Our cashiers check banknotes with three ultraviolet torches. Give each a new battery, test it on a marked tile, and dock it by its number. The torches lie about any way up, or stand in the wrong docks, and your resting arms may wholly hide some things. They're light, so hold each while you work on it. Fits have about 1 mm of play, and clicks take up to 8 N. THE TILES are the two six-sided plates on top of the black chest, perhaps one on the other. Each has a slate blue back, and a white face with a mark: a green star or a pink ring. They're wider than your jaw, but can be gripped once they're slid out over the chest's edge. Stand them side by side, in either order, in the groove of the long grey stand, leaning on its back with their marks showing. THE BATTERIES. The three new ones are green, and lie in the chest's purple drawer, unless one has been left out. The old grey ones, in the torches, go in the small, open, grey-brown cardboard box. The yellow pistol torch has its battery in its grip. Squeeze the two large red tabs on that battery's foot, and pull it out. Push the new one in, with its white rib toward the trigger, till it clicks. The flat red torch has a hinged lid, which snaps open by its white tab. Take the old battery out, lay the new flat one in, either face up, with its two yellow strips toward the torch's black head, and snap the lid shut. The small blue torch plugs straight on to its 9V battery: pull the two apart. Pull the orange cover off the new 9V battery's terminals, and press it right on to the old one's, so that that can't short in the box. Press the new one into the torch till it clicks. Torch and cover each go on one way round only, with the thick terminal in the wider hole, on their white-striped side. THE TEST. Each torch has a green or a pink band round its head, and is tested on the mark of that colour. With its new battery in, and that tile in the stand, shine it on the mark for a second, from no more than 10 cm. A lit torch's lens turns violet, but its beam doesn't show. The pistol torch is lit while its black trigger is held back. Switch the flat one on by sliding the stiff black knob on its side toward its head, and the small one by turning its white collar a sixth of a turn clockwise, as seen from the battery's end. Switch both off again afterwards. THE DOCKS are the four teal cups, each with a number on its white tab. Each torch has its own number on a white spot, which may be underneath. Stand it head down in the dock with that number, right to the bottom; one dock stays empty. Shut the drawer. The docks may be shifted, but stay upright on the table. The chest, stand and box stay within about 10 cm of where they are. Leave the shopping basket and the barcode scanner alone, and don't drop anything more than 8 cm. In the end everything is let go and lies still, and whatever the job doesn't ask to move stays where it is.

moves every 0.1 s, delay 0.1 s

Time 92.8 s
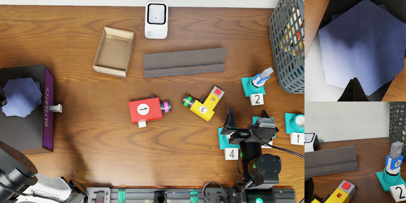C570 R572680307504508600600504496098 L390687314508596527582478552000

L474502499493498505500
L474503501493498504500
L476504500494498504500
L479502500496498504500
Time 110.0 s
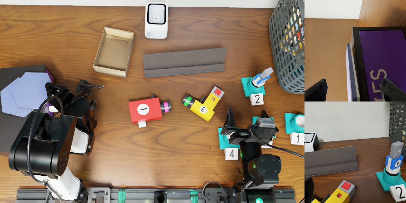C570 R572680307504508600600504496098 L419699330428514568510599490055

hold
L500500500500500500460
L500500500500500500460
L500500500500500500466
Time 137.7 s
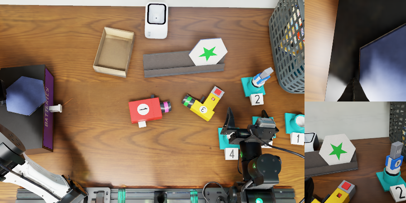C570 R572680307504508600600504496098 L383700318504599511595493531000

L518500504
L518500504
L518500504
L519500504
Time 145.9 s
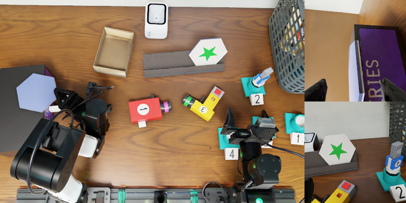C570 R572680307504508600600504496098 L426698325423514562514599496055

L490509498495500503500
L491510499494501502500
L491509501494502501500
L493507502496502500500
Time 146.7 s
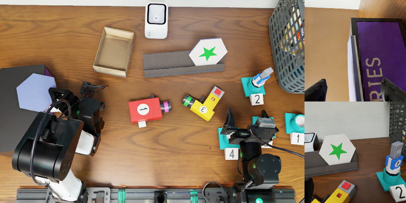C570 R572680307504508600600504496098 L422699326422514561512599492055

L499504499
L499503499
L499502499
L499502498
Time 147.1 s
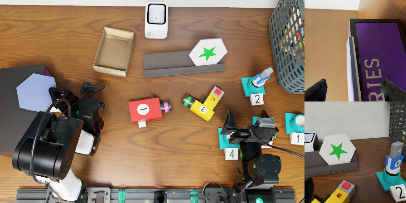C570 R572680307504508600600504496098 L421700326422514561512599492055

L500501498
L500501498
L499502498
L500501498
L500501498
L499501498
L500501498
hold
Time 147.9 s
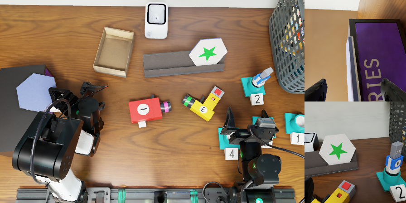C570 R572680307504508600600504496098 L421700326423515562512599491055

hold
hold
L500500499500500500460
L500500499500500500460
L500500500500500500466
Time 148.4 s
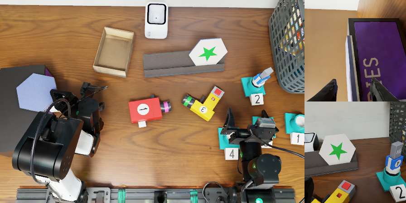C570 R572680307504508600600504496098 L421700326423515562512599491025

L500499500500500500483
L500500500500500500492
L500501500499500500492
L500502500499500500492
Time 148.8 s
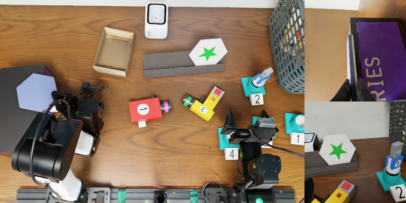C570 R572680307504508600600504496098 L421699326422514561512599492008

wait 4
L501488501
L503476501
L517472503
L530474505504500499493
L531478507506500498494
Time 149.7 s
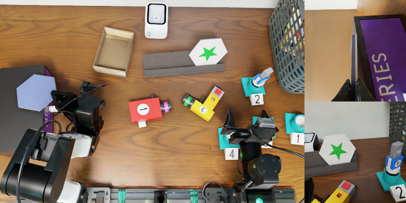C570 R572680307504508600600504496098 L423696325422518560510598484007

L536469512507503492494
L540461515505505486494
L540454520507509479494
L535449524511510473494
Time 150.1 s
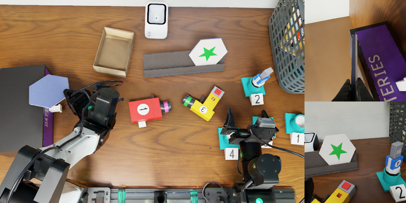C570 R572680307504508600600504496098 L434692325426528561509594468007

L531450525509511471494
L532454524504512472494
L533455525502514473494
L533455525501514473494
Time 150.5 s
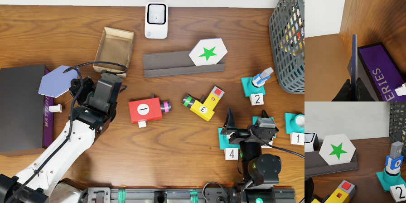C570 R572680307504508600600504496098 L443682330441546566527588462007

L531454523500514473494
L532453522499514474494
L533456522499515474494
L533461523498516475494
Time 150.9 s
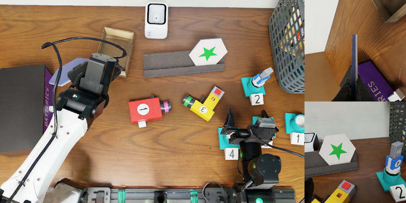C570 R572680307504508600600504496098 L451671334463564567541576450007

L533469522496516475494
L534473521495517476494
L535476521496518476494
L535478520496518477494
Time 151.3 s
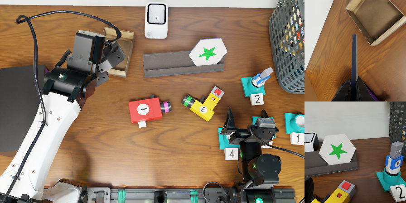C570 R572680307504508600600504496098 L458665338488577563551559437007

L535482519495519477494
L535484519496519477494
L535487519496519476494
L535489517496519476494
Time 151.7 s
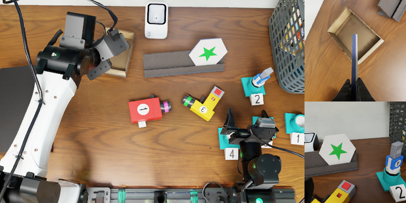C570 R572680307504508600600504496098 L466665343513584553552539424007

L535492517496519476494
L535493517496520476494
L535495516496520476494
L534496516497519475494
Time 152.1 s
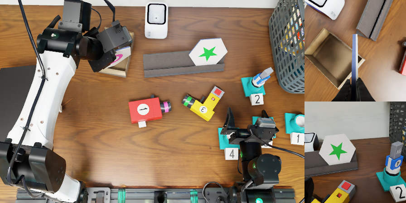C570 R572680307504508600600504496098 L474668347538584538546518413007

L534496516497519475494
L533496515497519475494
L531495515498518476494
L528493514500516477494
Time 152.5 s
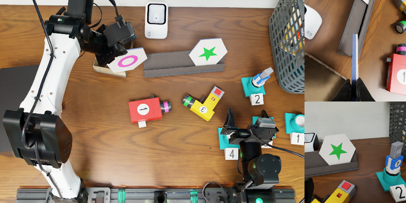C570 R572680307504508600600504496098 L482674350560577520535498406007

L524490513502514480494
L517486510504510484494
L515485510505508486494
L513485510505507487494
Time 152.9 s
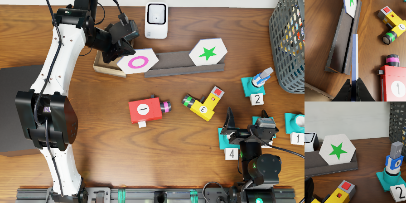C570 R572680307504508600600504496098 L488677352572568509524487404006

L512488510504507488494
L512491510503507488494
L511491510503507488494
L511490510504507488494
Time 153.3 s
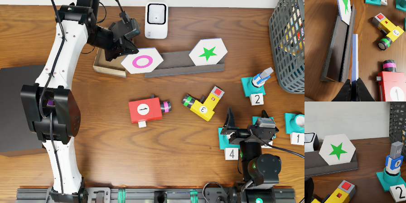C570 R572680307504508600600504496098 L490678353577563503518483403006

L510489509505506489494
L508487509506504491494
L506486507506503493494
L505486507506502494494
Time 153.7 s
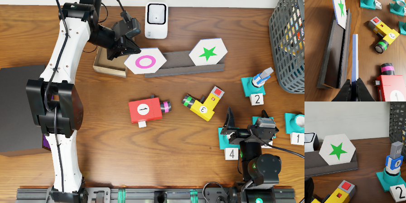C570 R572680307504508600600504496098 L492678354580559499513480403006

L504487507506502494494
L504488507505502494494
L503490505504501495494
L502494503503500497494
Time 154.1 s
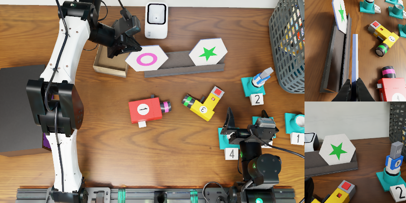C570 R572680307504508600600504496098 L493676355582557500511483402006

L500497501
hold
hold
hold
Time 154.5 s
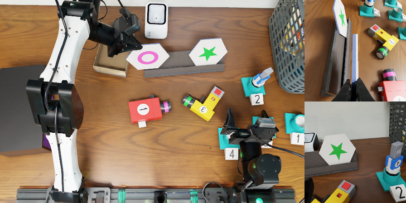C570 R572680307504508600600504496098 L493675356584555500511484402006

hold
hold
hold
hold
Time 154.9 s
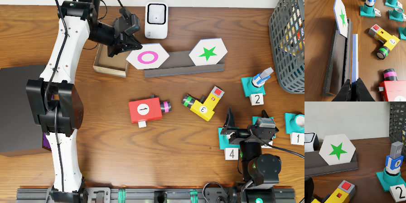C570 R572680307504508600600504496098 L493675356584555500511484402006

L500498499
L500498499
L500497499
L500497499
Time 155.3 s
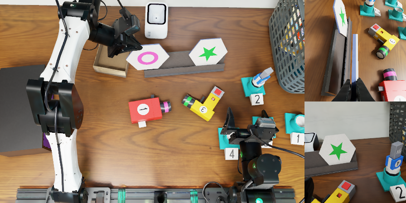C570 R572680307504508600600504496098 L493676356584555500511484402006

L500496499
L500497499
L500497500
hold
hold
